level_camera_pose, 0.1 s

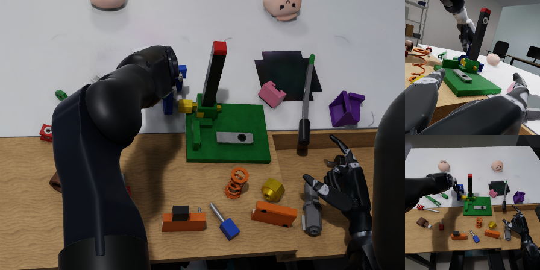R 331 767 457, -86 -19 47, 50 -26 82, 87, tips -2 76 172, -6 180 180, -16 93 120, -33 96 122, -55 97 120. L 25 775 629, 26 96 -9, -14 13 98, 32, tips -1 110 158, 0 164 168, 8 104 106, 27 105 107, 46 109 110. Camera 849, 11 83 54, 99 -13 0
R583692364414481547550474582087t500500500i500500500m500500500r500500500l500500500 L506694407526596491486513598032t500500500i500500500m500500500r500500500l500500500

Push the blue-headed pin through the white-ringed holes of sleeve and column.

L507693407528596492487512598038i500499500
